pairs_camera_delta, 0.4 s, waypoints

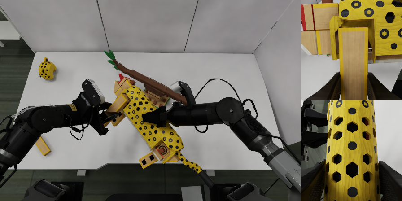R 7 49 589, -87 10 48, 49 5 87, 62. L -123 32 618, 60 -4 80, 56 74 -38, 31. Camera 856, 2 -43 -90

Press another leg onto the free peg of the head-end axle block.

R: position x=-9 y=-4 z=-30 rotation rx=+2.2 ry=-4.0 rz=+0.0 grip=-41 | L: position x=-2 y=+12 z=+16 rotation rx=-2.8 ry=-1.8 rz=+2.0 grip=-31
